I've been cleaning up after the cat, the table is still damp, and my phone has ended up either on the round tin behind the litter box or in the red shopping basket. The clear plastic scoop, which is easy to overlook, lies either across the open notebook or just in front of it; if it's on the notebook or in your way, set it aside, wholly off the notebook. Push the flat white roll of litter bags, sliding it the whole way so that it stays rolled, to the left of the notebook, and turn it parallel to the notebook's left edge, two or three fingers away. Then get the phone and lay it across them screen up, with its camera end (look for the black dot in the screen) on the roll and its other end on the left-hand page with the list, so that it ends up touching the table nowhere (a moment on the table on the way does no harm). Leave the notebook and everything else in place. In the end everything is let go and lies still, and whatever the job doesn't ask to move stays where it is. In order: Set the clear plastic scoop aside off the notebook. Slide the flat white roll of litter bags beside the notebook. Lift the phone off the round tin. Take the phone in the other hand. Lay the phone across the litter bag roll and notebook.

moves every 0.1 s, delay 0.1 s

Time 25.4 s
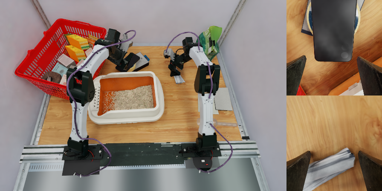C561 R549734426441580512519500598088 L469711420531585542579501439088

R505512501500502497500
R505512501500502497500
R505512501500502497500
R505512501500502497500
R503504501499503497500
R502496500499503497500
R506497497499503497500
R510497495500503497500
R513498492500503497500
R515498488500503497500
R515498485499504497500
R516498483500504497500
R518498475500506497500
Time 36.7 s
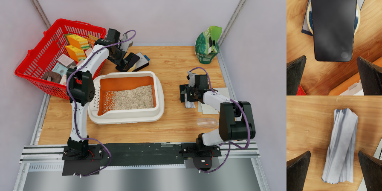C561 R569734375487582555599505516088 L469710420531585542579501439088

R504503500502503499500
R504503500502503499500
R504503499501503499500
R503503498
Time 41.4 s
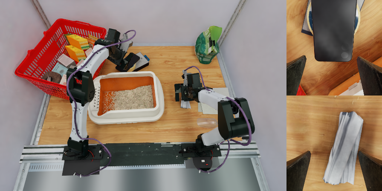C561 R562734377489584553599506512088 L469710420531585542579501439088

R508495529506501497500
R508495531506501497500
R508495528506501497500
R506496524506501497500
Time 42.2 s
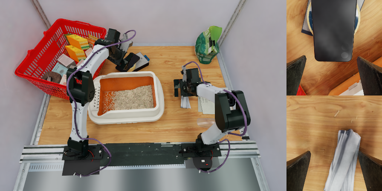C561 R561734383489584553599506512088 L469710420531585542579501439088

R497497518506502497500
R498497518506502497500
R501496517506502498500
R502496516506502498500
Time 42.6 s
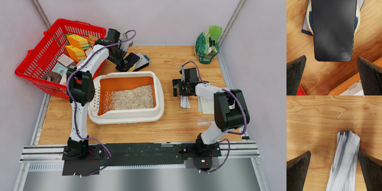C561 R560734383490584553599504512088 L469710420531585542579501439088

R503496516506502499500
R503496516506502499500
R502496515506502499500
R502496512505502499500
R503497509504501499500
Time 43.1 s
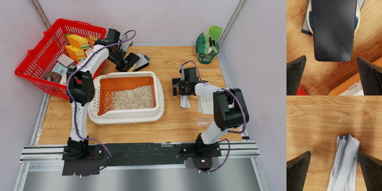C561 R560734385490583555599504512088 L469710420531585542579501439088

R503497506503501499500
R503497505503501499500
R502497503
R502498502
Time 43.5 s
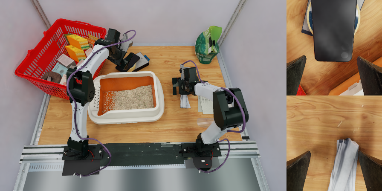C561 R560734387491582557599504511088 L469710420531585542579501439088

hold
hold
hold
hold
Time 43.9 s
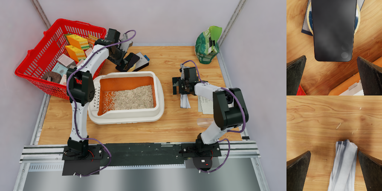C561 R560733387491582557599503511088 L469710420531585542579501439088

R502496499 L503509502499500500500
R505493499 L506519503498499501500
R504479498 L507522505
R504464497500500501500 L508524506
R503459498 L508518507
R497458493500501507500 L509512508
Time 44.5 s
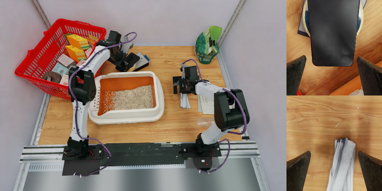C561 R560727388491581559599503510088 L470716420530587539579500439088

R494468485498502511500 L509508508
R491479478495502513500 L509508509
R492486482495502511500 L508507507
R491488484496502511500 L507507507
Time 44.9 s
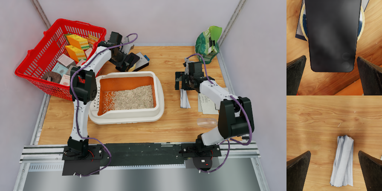C561 R559718386486579560599510509088 L471718421530587539579500439088

R491489486497502511500 L506507506
R491488487497502511500 L506506506
R492487488498502511500 L506506506
R492490487498502510500 L506506506
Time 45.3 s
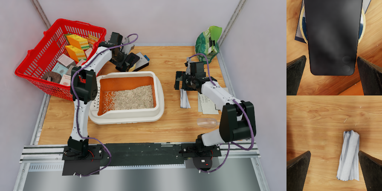C561 R557715384482578560598518507088 L471719422530587539579500439088

R493492487497502509500 L507506506
R493493487497501509500 L507506505
R494495486496501508500 L507506505
R495498487496501507500 L506505504
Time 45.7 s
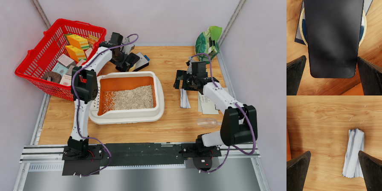C561 R556712383478577560597524505088 L472720422530587540579500439088

R497500489496500505500 L505505504
R498501490497500504500 L505505504
R499502490497500503500 L505504504
R499503490497500503500 L504504503
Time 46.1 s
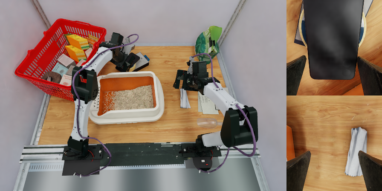C561 R555712382476576560596526505088 L472720423530587540579500439088

R499503491497500503500 L503502502
R499504491497500502500
R499505492497500501500
R499504495
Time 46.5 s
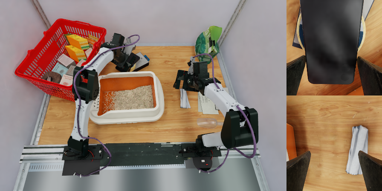C561 R555712381475577559596528504088 L473721423530586540580501439088

R500502497
hold
hold
hold
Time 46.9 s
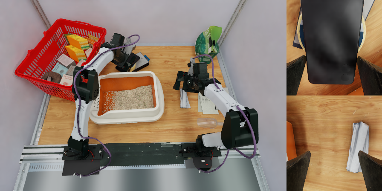C561 R555712380475577558596528503088 L473721423530586541580501440088

hold
L499499500500501500460
L500499500500501500460
L500499500500501500460
L499499500500501500460
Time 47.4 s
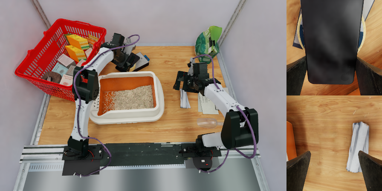C561 R555712380475577558596528503088 L473721424530586541580501440078

L500500500500500500460
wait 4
L500485497
L500470495
L500469495
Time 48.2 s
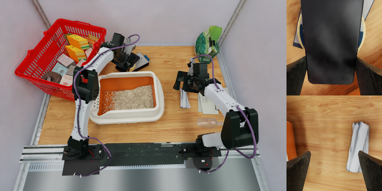C561 R555712380475577558596528503088 L473720423530587540580500439078

L500461494499499497490
L500459492498498494490
L500455488494496488490
L500454487491494482490
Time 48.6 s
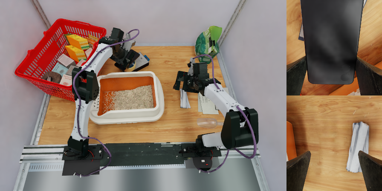C561 R555712380475577558596528503088 L473710422531586539580499440078

L500456485488493477490
L497458485486492475490
R491488497500501506500 L498464486485492476490
R482476494500502511500 L502468485486493478490
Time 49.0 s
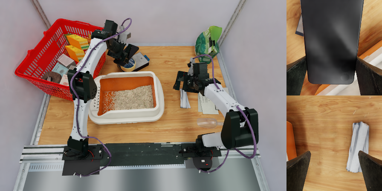C561 R555712380474577558595530503088 L472696420546581536582476448078

R475465490500503515500 L506473485487495479490
R469458488500504518500 L506475484486496480490
R466453489500504520500 L506473485487496479490
R465452490500504520500 L506469488489496479490
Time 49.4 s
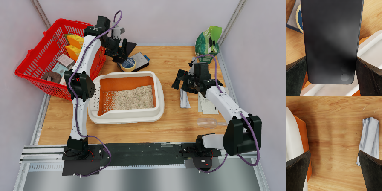C561 R548702376466572561590543499088 L473691418556577531580459456078

R467452489499504521500 L503470486488495479490
R468452488498504521500 L503466485489495479490
R470454488498504521500 L504465485490496479490
R472453486498505522500 L506462478491498478490
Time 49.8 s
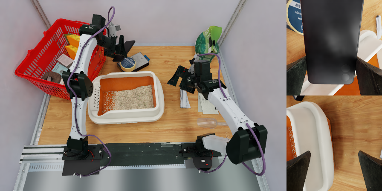C561 R541691373458566562582556496088 L472688416564572528577446465078

R472452484499505522500 L508460471491500477490
R476456485499504521500 L508457469494501478490
R477453484499504521500 L510450466498502476490
R479452483499504523500 L512448462500504474490
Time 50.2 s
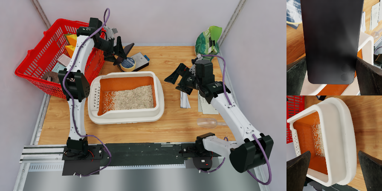C561 R535681368449558564570571492088 L473686409572566520569432476078

R481457485499503520500 L511454463500505476490
R483456484499503520500 L513456461500506476490
R484457484499503520500 L514460458500507476490
R485458484500503520500 L513465455498508476490
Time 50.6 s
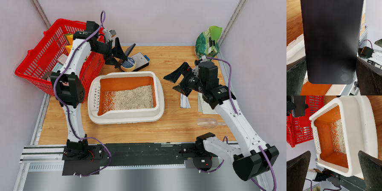C561 R531671363443549566556582488088 L477681398582555516557421478078

R485455483500503521500 L515461452497508476490
R485453482501503522500 L517456452498507475490
R486456485501503521500 L517457454497507476490
R487455487501504521500 L521454452496506476490
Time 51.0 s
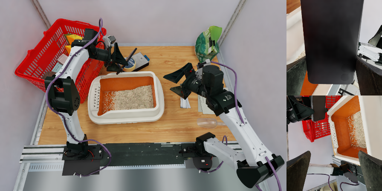C561 R527661355436539566540591486088 L479678387589543511545412484078

R488455488501505521500 L524450453495506476490
R489458490501506520500 L523453455494506478490
R489460494501506518500 L523449457493505479490
R489462499502507517500 L523446460492504479490
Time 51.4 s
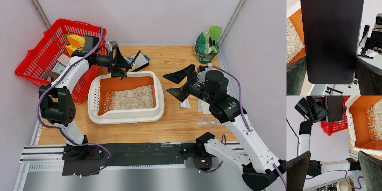C561 R523651348431527568522596484088 L487669376596528509529405492078

R489465504502507515500 L522449461491503480490
R487470511502506513500 L522447461490503481490
R486475518502506510500 L521447462490502482490
R485478521503505509500 L519449465491502483490
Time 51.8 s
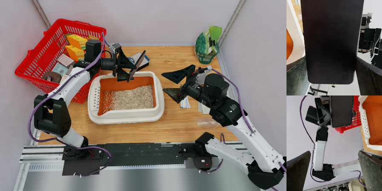C561 R521646348431521570512598483088 L494660368598516508516401503078

R486482519503504506500 L513459472494501486490
R487483517503503505500 L510464478496500488490
R489483516504502504500 L508470483496498490490
R490482515504502504500 L508474484497498492490
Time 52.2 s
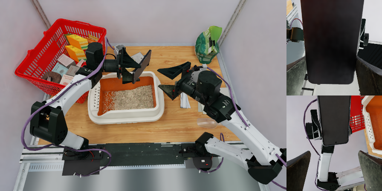C561 R516647353433522571511597480088 L499652361600506505506401512078

R490481514505501504500 L507476484498498493490
R491482512505501504500 L505478485500498493490
R492481510505501504500 L503481487500497494490
R493480509505501504500 L502484488501498494490
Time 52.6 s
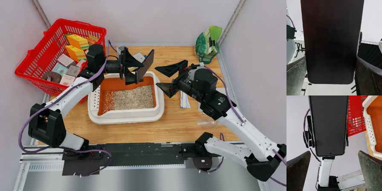C561 R514648356433521571510598481088 L502647358600502505501402518078

R492482510504501504500 L502484489501498494490
R492483510504501503500 L501484489501498494490
R492483509504501503500 L501485489502498495490
R494482507504501503500 L500486490503498495490
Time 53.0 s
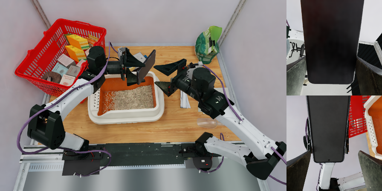C561 R513648357433521571510597480088 L504646357600500505499402521078

R495480505504500504500 L498488491504498496490
R496480505504500504500 L497490493505498496490
R496480504504500504500 L497491493505498497490
R496480504504500503500 L497492493505498497490
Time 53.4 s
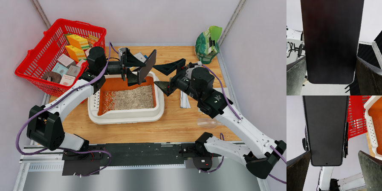C561 R512647358433520571509598481088 L504645356600499506498402521078

R497483503504500503500 L497492493505498497490
R498489502503500502500 L497492494505499497490
R499497501 L498493496504499498490
L500497499
